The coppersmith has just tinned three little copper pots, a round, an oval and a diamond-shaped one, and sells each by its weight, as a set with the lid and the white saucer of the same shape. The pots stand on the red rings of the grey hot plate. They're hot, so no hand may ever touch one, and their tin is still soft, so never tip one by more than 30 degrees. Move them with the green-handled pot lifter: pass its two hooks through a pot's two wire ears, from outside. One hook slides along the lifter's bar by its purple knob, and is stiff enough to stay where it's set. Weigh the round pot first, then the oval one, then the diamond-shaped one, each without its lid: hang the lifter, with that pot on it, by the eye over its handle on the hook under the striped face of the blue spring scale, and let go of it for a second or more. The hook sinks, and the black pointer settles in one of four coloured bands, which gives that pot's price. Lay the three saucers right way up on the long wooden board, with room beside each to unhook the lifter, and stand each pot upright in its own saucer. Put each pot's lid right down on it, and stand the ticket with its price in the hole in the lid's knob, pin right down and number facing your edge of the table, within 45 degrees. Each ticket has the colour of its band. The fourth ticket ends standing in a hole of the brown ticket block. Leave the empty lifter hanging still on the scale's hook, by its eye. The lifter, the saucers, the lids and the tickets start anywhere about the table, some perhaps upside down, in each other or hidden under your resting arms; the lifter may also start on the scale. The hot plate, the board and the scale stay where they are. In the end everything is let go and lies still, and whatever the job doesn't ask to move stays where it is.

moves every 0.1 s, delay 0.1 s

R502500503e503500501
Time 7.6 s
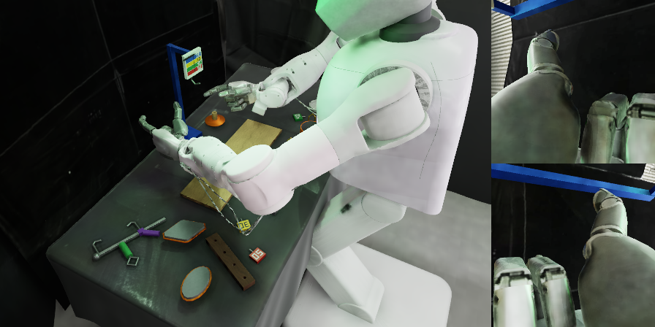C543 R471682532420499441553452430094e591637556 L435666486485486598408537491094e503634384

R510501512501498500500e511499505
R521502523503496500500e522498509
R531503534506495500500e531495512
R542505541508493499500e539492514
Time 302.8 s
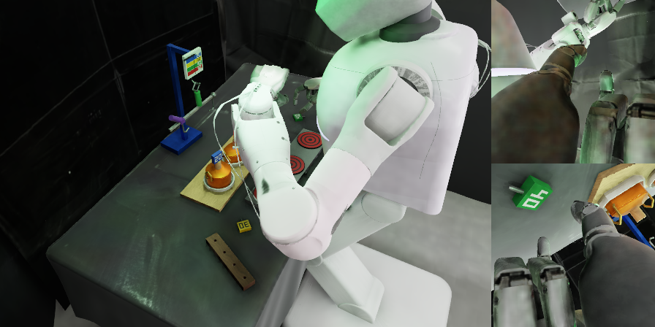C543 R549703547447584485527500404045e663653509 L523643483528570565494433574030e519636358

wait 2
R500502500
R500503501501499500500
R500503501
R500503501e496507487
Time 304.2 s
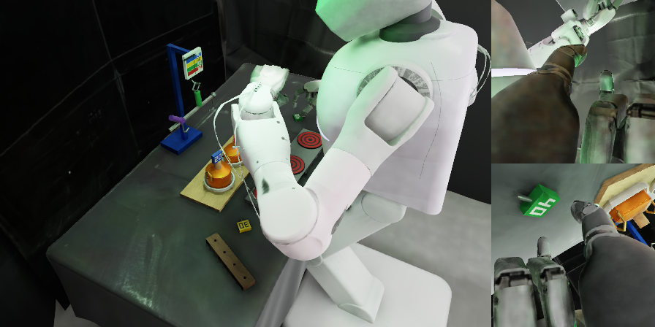C543 R549706548448584484529500404045e661657504 L523643483528570565494433574030e519636358

R500503501
R500503501500499500500
R500503501
R500503501
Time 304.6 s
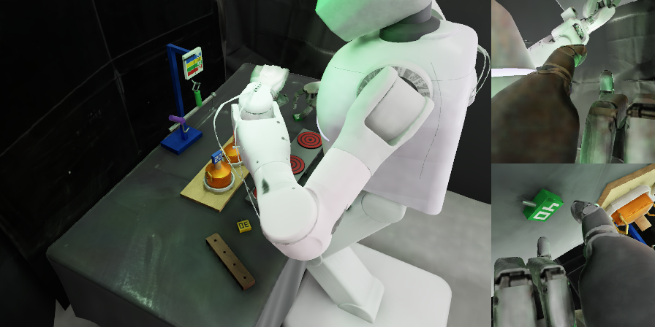C543 R549708548449584484530500405045e661657504 L523643483528570565494433574030e519636358

R500502501
R500502501
R499503501
R499503500
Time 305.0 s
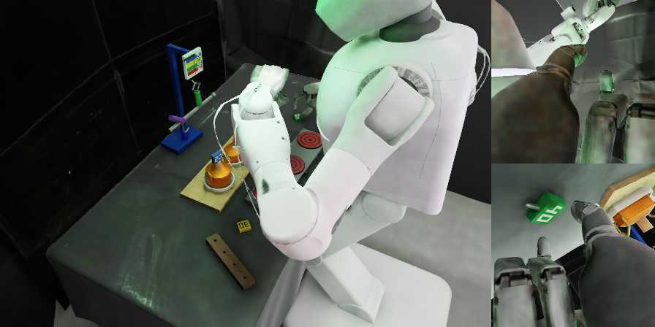C543 R549709548449584484530500405045e660657504 L523643483528570565494433574030e519636358

R500503500
R500503501
R499503501501499500500
R499502500
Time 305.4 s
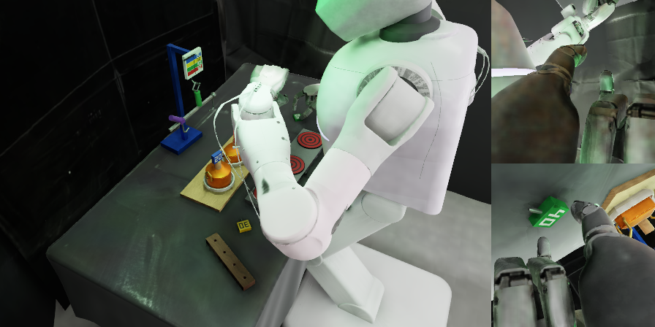C543 R549711548449584484530500405045e660657504 L523643483528570565494433574030e519636358

R499502500
R499503501
R499503501
R500503500
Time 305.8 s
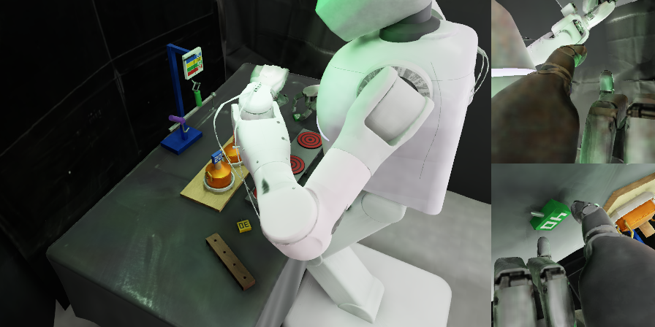C543 R549712548449584484531500405045e660658504 L523643483528570565494433574030e519636358

R500504500
R499503500
R499502500
R499502501
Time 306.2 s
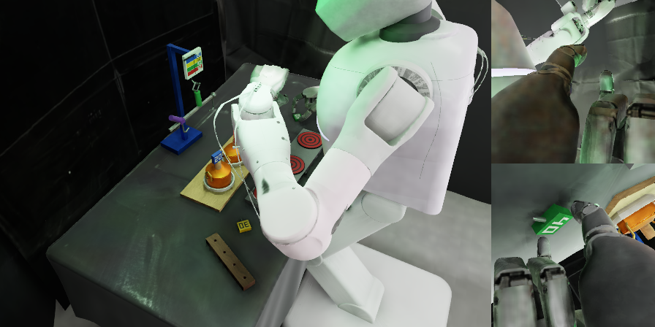C543 R549713548449584484531500405045e659658504 L523643483528570565494433574030e519636358

R499502500
R499503500
R500503500
R500502500
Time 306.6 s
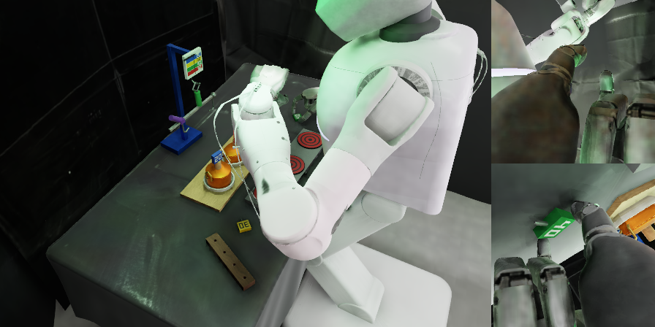C543 R548714548449584484531500405045e659658504 L523643483528570565494433574030e519636358

hold
R500500500
hold
R501500500
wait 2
R500499500
hold
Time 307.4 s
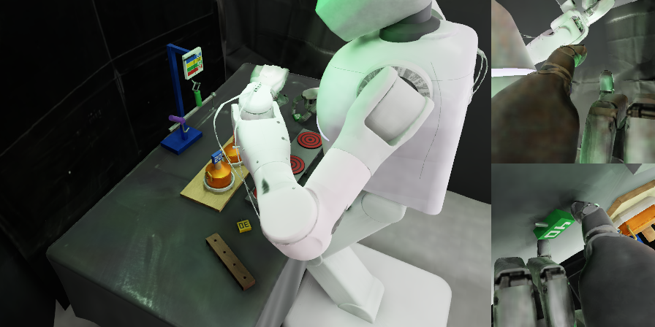C543 R548714548449584484531501405045e659658504 L523643483528570565494433574030e519636358

R500500500500500500460
R500500500500500500460
R500499500500500500472
R500500500500500500472
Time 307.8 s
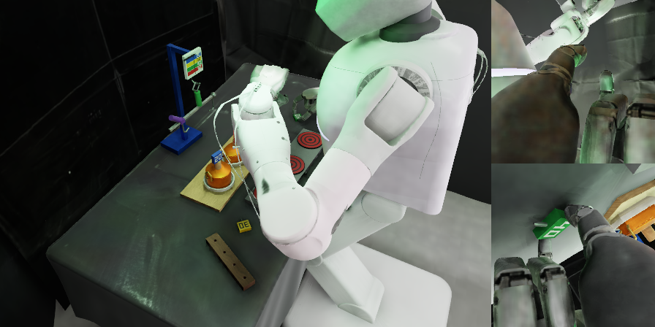C543 R548714548449584484531501405032e659658504 L523643483528570565494433574030e519636358

R500500500500500500472
R499493500499499501490
R498487499
R491479494496495503490
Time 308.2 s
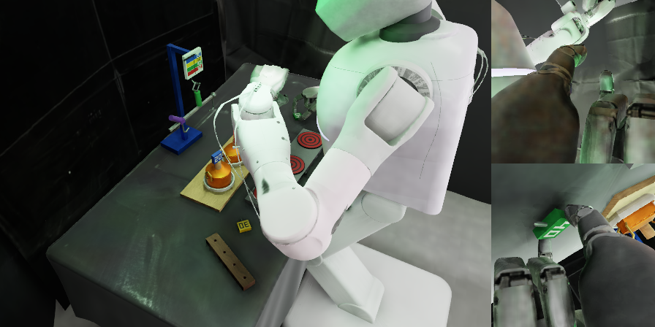C543 R548712548448584483531500405032e659658505 L523643483528570565494433574030e519636358

R484474490492491504490
R484475490492491504490
R486478491493492505490
R492489495497495503490
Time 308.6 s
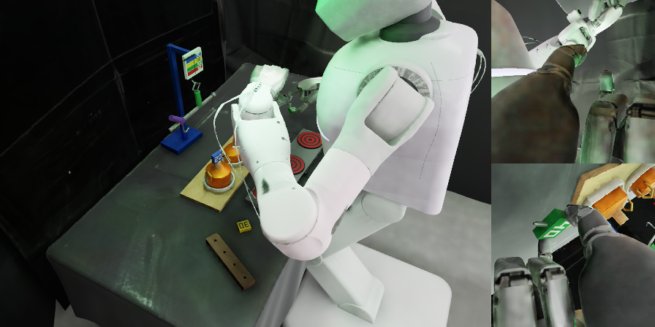C543 R542702544446578468542493410032e658658508 L523643483528570565494433574030e519636358

R498497499
hold
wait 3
R493496493497497502490e497502503
R478485473492489506490e489505511
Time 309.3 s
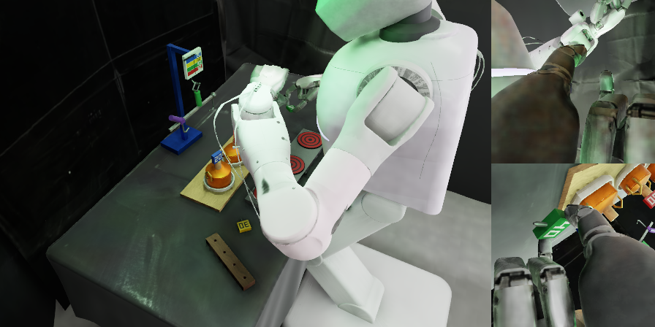C543 R540700543446576465546492411032e657659511 L523643483528570565494433574030e519636358

R463469449486479512490e480508521
R460453432481470516490e472509529
R468440426479465517490e467507534
R483433428478463517490e465503536
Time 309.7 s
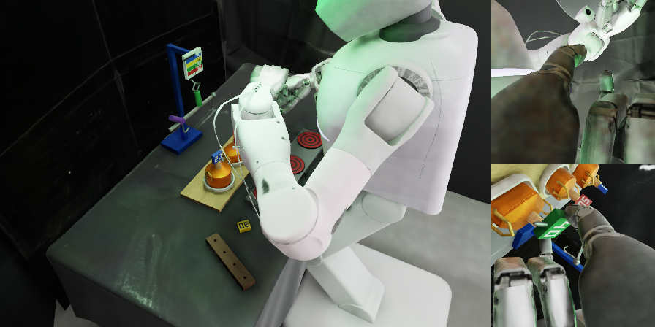C543 R526684519453553430576485437032e648661520 L523643483528570565494433574030e519636358

R498433439479464515490e467499534
R509440454482469512490e471496530
R512453471486477509490e479494523
R509473486492486505490e487496514
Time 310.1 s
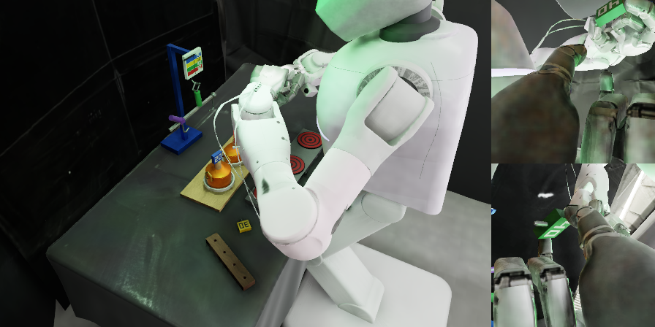C543 R525657494488520403599493486032e636661533 L523643483528570565494433574030e519636358

R504491496498495502490e495498505
R500498499
hold
hold
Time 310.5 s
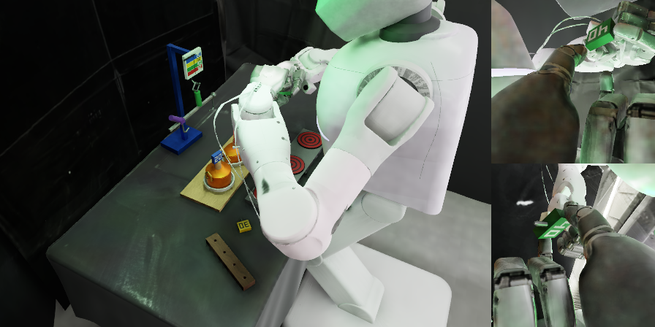C543 R527652492495516401600495494032e633660536 L523643483528570565494433574031e519636358

hold
L501503502
L502506505
L502508507
L502509509501500500500
L503509509
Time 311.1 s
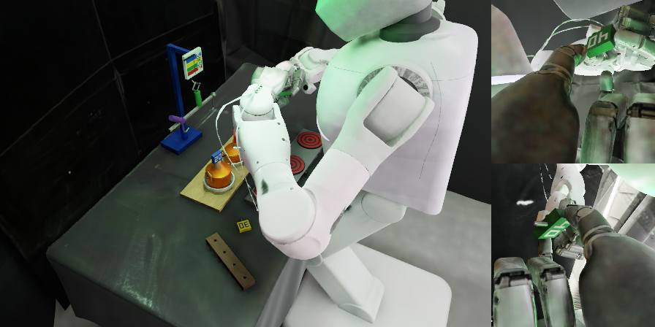C543 R526652492495516401600496494032e633660536 L524646485528570565494433574031e518638359

L503509508e496500505
L503508508e495498505
L502507508
L502506507
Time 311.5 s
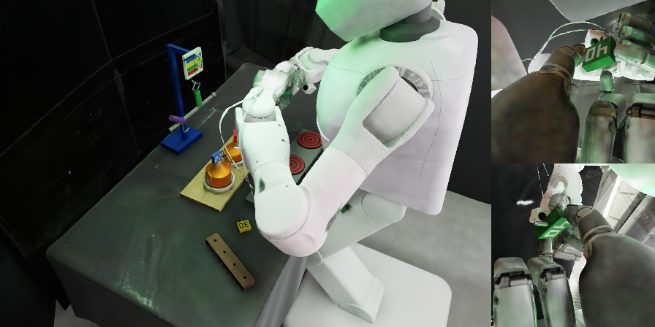C543 R526652492495516401600496494032e633660536 L525650488528570566494433574031e517640362

L502505506
L501503503501499500468
L500500501501499500468
L500500500500500500495
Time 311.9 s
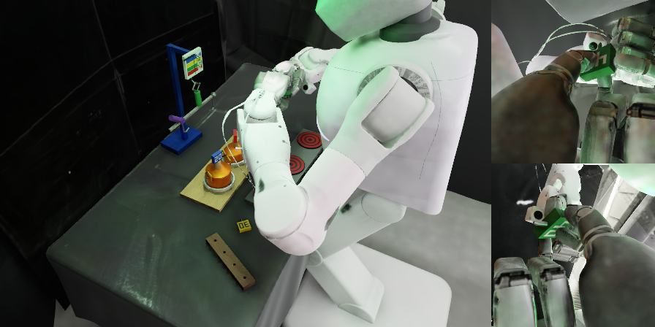C543 R526652492495516401600496494031e633660536 L526652490527570566494432573008e517641364

L500500500500500500495
L500500500500500500495
R501500500500500500520
R501500500500500500520
R500500500500500500516
hold
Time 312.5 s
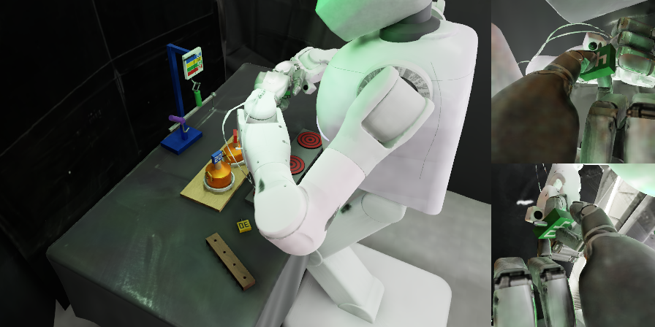C543 R526652492495516401600496494043e633660536 L526652490527570566494432573008e517641364

hold
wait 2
R500494503 L500496500
R500489507 L500492500
R500483510 L500488500e494490499
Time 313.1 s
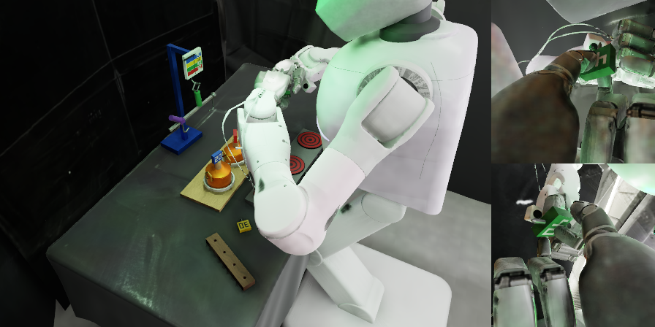C543 R526651493495516401600496494044e633660537 L526651490527570566494432573008e517641364

R500480511 L500486500e493489499
R500479512 L499486500
R500479512 L500486500
R500483510 L500488500
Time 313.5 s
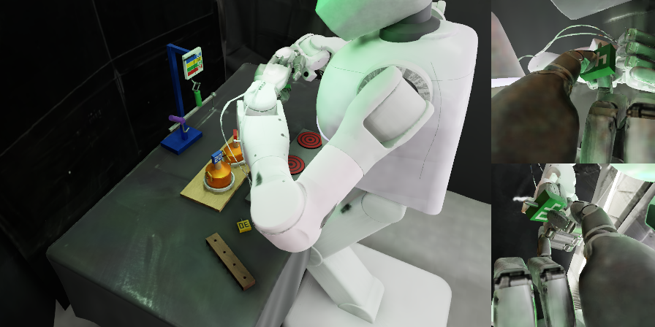C543 R527642498495516401600496494044e632658540 L526645490527570566494432573008e515638364

R500486508 L500490500
R500492504 L500495500
R500498501
hold
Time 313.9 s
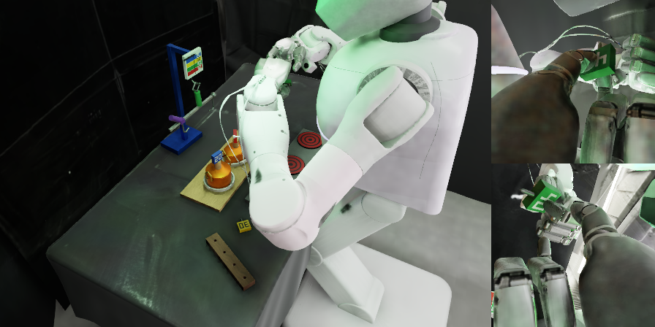C543 R527637501495516401600496494044e632656542 L526642490527570566494432573008e514637364

hold
L498501500e501501499
L494503498500497499495e503502498
L488506496499494497495e507505495
L481510494498492496495e510507493
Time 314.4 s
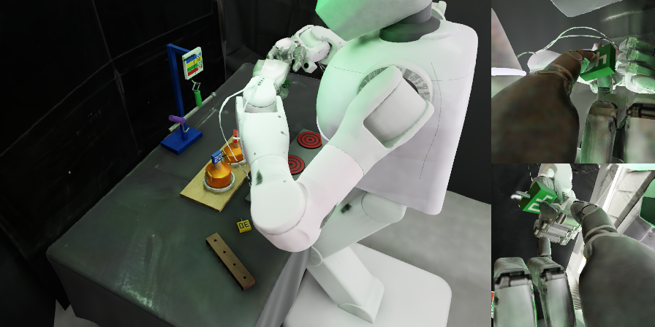C543 R527637501495516401600496494044e632656542 L524643490526569567490433573008e515638363

L475514491497490495495e513508491
L471518487496487494495e517508489
L467523483495485493495e520508486
L464529477493484493495e522507485
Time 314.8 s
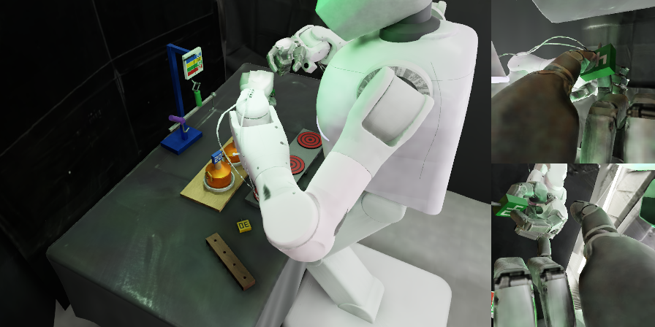C543 R527637501495516401600496494044e632656542 L512649485520571568472438573008e522641358

L464533471492482493495e524505484
L464537464491481493495e526502482
L464540458489482493495e526499482
L467542452488482493495e526497482
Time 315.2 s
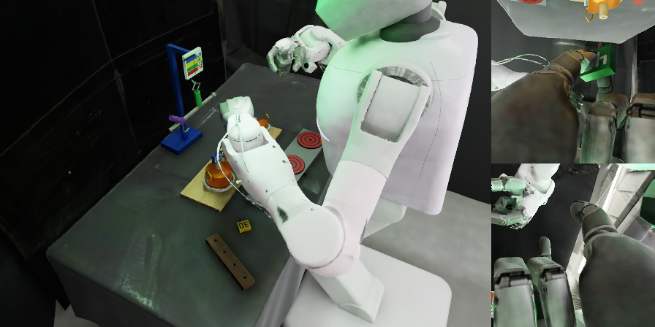C543 R527637501495516401600496494044e632656542 L495664471510578562447451569008e532642351

L471542446487481493495e526494482
L475542442486482494495e525491483
L479539440486484495495e522488484
L483536439486485495495e520486485
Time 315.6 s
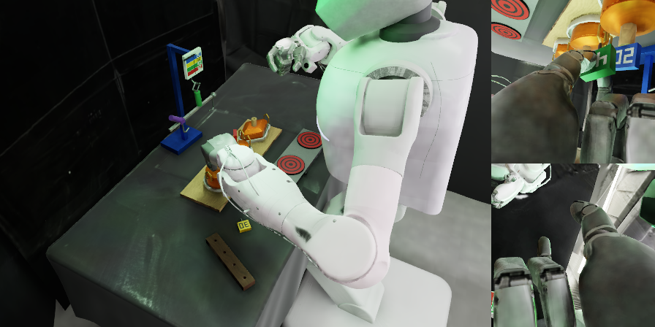C543 R527637501495516401600496494044e632656542 L482681448502588547425470559008e543640343

L486531439486486496495e518486487
L490527442486487496495e516485488
L494523446487489496495e513485490
L496518452489491497495e511486492
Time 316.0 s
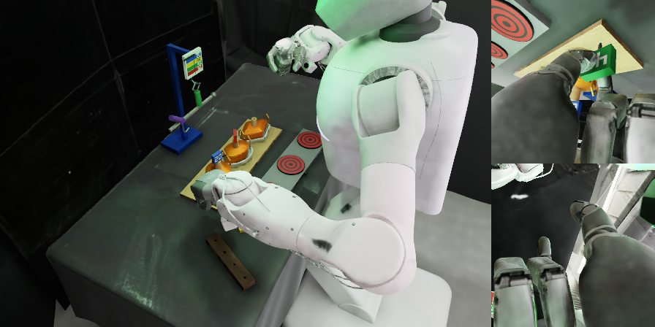C543 R527637501495516401600496494044e632656542 L476694422499596527413486547008e550633338

L497514459490493498495e508488493
L498510467492494499495e506490495
L499507476494496499495e504492496
L500504486496498499495e502496498
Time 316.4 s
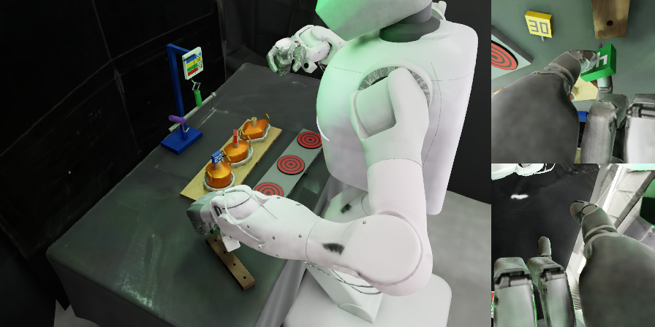C543 R527637501495516401600496494044e632656542 L474699406499599514408494539008e553629335

L500501495e501498499
hold
hold
hold
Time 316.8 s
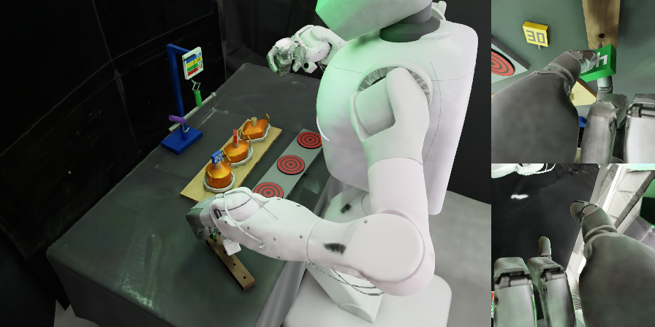C543 R527637501495516401600496494044e632656542 L474699403499599512408495538008e553628334

hold
L500502500
L500503500
L499504500501500501495
L499504500
L500504500
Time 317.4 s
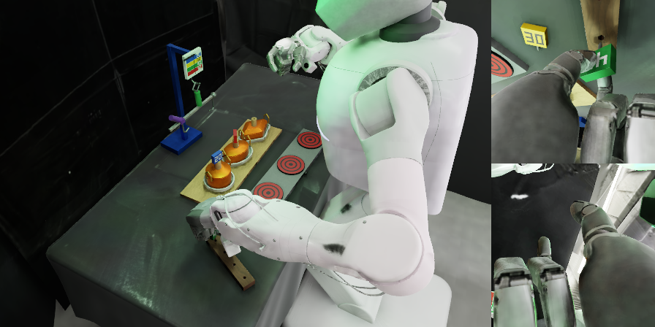C543 R527637501495516401600496494044e632656542 L474701403499599512408494538008e553628335

L500503500
L500503500
L499504500
L499504500
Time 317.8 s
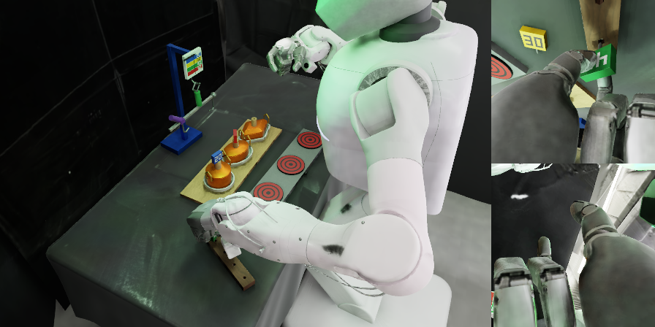C543 R527637501495516401600496494044e632656542 L474702403499599513408494538008e553628335

L500503500
hold
L499502500
L499504500
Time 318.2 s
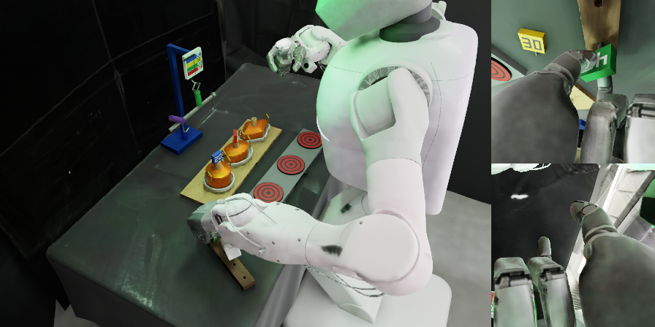C543 R527637501495516401600496494044e632656542 L474704403499599513408494538008e552628335

L500504500
L500504500
L500502500
L499502500
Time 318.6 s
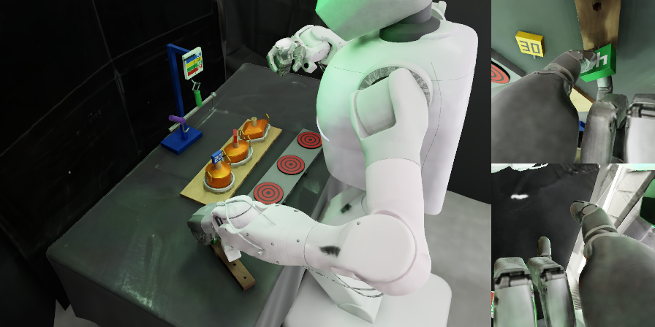C543 R527637501495516401600496494044e632656542 L474705403499599513408494538008e552629335

L499503500
L500502500
L500502500
L500502500
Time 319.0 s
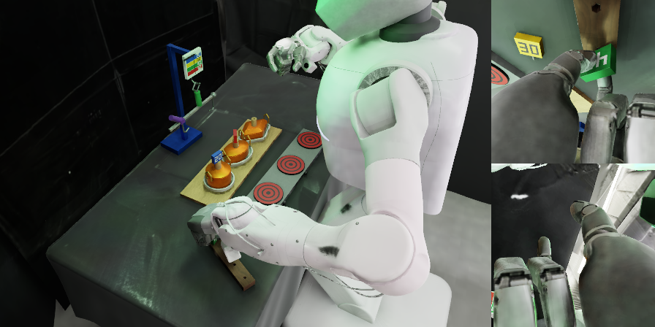C543 R527637501495516401600496494044e632656542 L474706403499599513408494538008e552629335

L499502500
L499502500
L500501500
L500502500
